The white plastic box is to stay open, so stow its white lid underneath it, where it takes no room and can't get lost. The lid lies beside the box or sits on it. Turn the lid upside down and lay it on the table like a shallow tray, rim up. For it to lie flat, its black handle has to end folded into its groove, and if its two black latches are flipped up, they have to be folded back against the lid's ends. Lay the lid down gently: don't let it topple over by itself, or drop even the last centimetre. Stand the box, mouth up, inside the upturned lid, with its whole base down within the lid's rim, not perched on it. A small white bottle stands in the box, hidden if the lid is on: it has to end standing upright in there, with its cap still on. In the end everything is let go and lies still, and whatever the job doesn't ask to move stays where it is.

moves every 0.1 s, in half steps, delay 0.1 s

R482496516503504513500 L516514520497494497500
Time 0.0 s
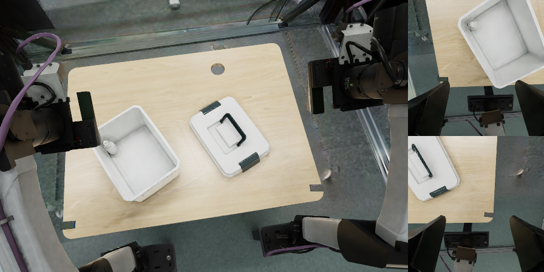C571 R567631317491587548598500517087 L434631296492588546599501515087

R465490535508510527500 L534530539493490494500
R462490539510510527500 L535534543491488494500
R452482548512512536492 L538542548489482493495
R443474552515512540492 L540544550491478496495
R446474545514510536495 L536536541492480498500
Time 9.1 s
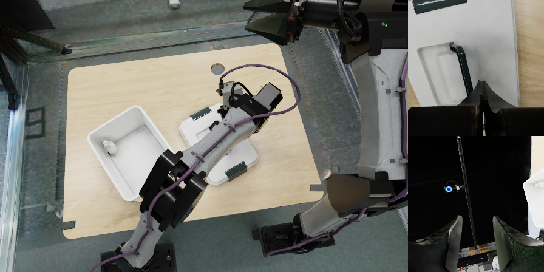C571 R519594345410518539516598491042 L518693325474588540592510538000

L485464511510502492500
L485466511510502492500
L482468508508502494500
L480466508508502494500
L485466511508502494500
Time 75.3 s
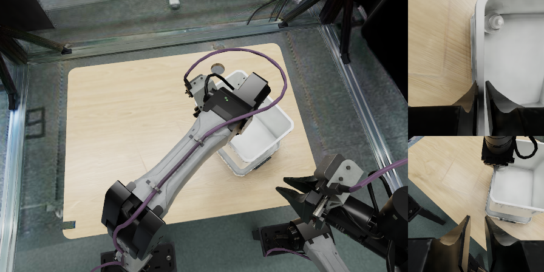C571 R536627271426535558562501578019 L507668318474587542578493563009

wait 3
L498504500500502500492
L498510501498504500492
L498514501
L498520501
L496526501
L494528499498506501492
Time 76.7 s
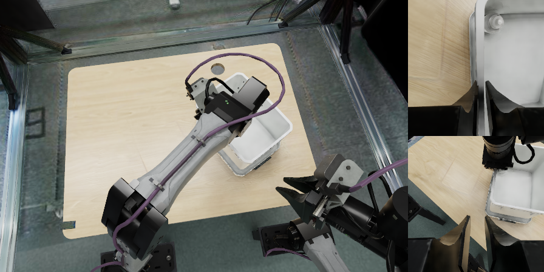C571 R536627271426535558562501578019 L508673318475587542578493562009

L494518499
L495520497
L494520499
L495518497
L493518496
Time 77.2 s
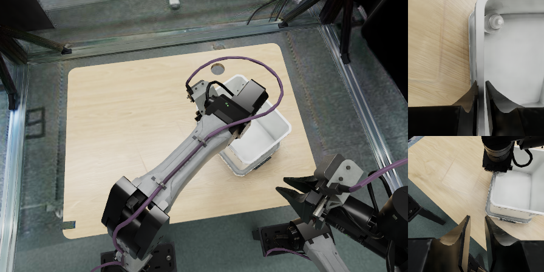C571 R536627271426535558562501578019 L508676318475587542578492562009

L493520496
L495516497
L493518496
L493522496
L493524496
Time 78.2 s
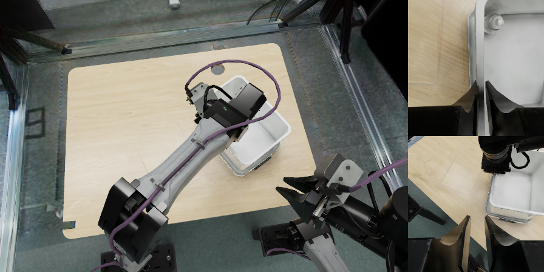C571 R536627271426535558562501578019 L508677318476587544578490562009

hold
L499506498
L499506498
L499510498
L499516498
L498518500
L499520498
L499520498500500502540
L499520498500500502540
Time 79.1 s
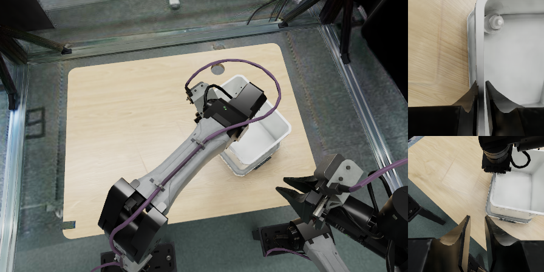C571 R536627271426535558562501578019 L508677319476586544578490562012

L497522497498500501531
L494522492
L492524490495502505500
L490524490493502504500
L492520490493502504500
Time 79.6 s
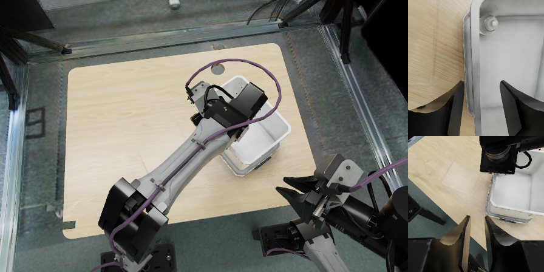C571 R536627271426535558562501578019 L509677319477586546578488562047

L495480495
L497444497
L498412500
L495396497498502500500
L460408487495502497500
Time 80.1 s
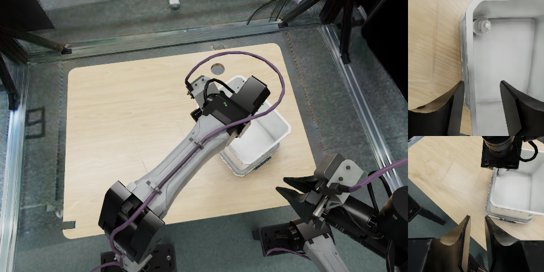C571 R536627271426535558562501578019 L510668321479585548577485562047

L429422479491502494500
L400422471495504485500
L386404470504506474500
L408416462508510475500
L446438469509514479500
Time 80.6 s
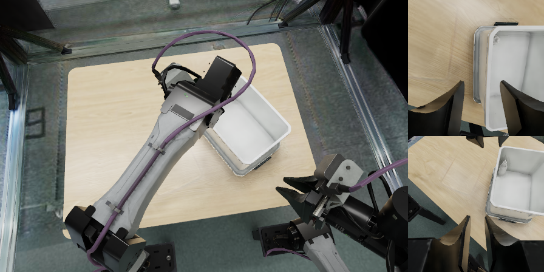C571 R536627271426535558562501578019 L494654319482586548573479565047

L478468481506516485500
L493486488503516488500
L491484494505512489500
L491476496507510489500
L491470494509510488500
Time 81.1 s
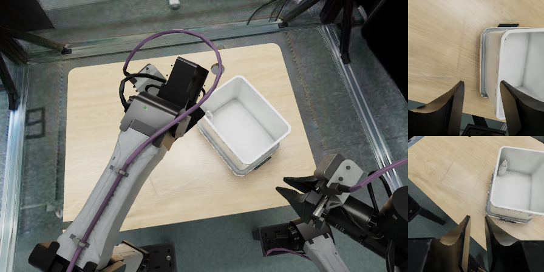C571 R536627271426535558562501578019 L487649315489586550574474562047

L491470494509508488500
L491474494509508490500
L495474497509508490500
L499478498506508491500
L502482499506508493500
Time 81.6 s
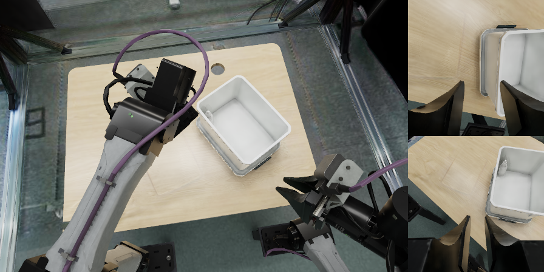C571 R536627271426535558562501578019 L484647314491585552574470561047

L504484499506508493500
L504482499506508493500
L504482499506508493500
L504480499506506493500
L504484499506506493500
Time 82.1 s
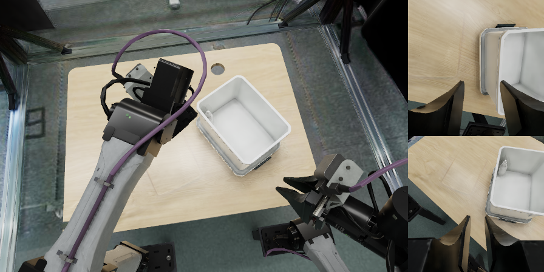C571 R536627271426535558562501578019 L484646314493585553574469559047

L504490501503504495500
L504496501
hold
hold
hold
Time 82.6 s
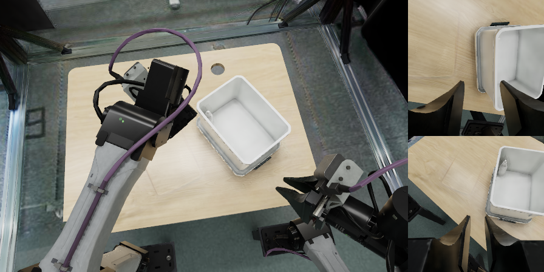C571 R536627271426535558562501578019 L484644314497584555575466557047

hold
hold
hold
hold
hold
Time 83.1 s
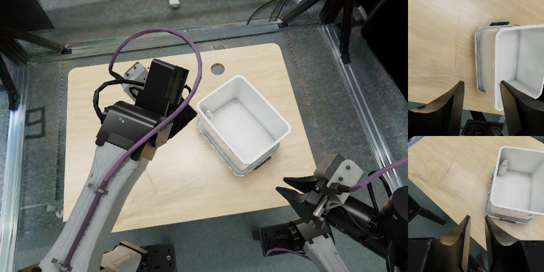C571 R536627271426535558562501578019 L485644314497584555575465557047

hold
hold
hold
hold
hold
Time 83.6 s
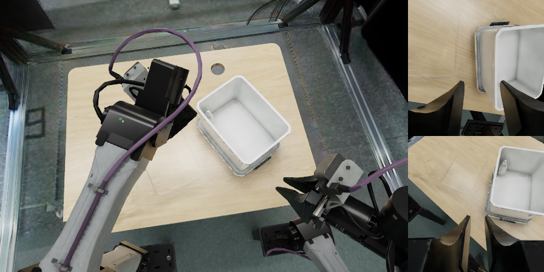C571 R536627271426535558562501578019 L485644314497584555575465557047

hold
hold
hold
hold
hold
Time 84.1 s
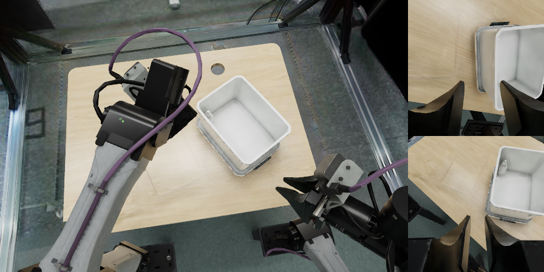C571 R536627271426535558562501578019 L485644314497584555575465557047

done
